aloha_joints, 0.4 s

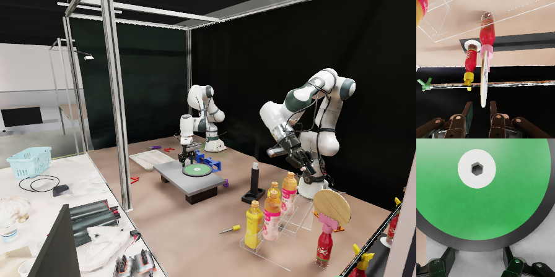R joints 24 31 16 -101 -11 131 -51, 515 -109 112, 0 0 -100, 100 9 0, 66. L joints -15 -17 19 -134 61 111 69, 461 763 366, 4 76 -65, -100 3 -3, 27. Camera 1284 1222 755, -56 -78 -28, -82 58 0
[-0.261, -0.303, 0.336, -2.333, 1.056, 1.937, 1.203, 0.31, 0.419, 0.544, 0.287, -1.761, -0.196, 2.286, -0.890, 0.75]

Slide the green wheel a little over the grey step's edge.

[-0.261, -0.303, 0.336, -2.333, 1.056, 1.937, 1.203, 0.31, 0.418, 0.528, 0.295, -1.751, -0.184, 2.257, -0.892, 0.75]
